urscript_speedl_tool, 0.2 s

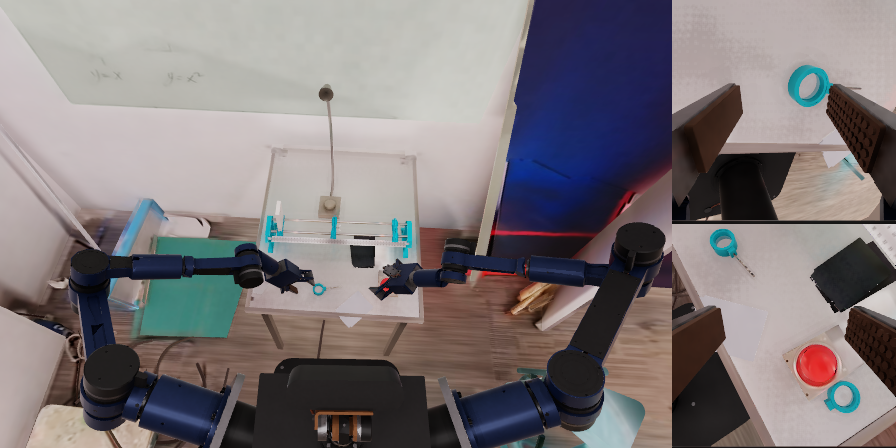R 147 1206 490, -47 82 32, 55 -1 83, 74. L -91 1285 495, 42 91 5, 87 -42 26, 57. Camera 1334, 1 87 50, 100 -1 0

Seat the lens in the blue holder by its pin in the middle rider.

speedl(in_tool([0.000, 0.000, 0.000, 0.00, 0.00, 0.00]), a=5) # right
rq_move(0) # right
speedl(in_tool([-0.028, -0.009, 0.028, -0.10, -0.31, -1.00]), a=5) # left
rq_move(64) # left
